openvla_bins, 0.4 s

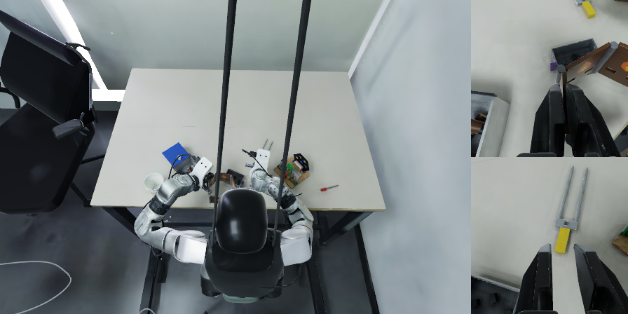R 90 31 1074, 7 -34 94, 98 19 -1, 16. L -85 69 1016, 51 -14 85, 74 58 -34, 4. Camera 1019, 2 -51 -86

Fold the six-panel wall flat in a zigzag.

121 138 90 154 105 69 48 156 110 141 128 128 128 0
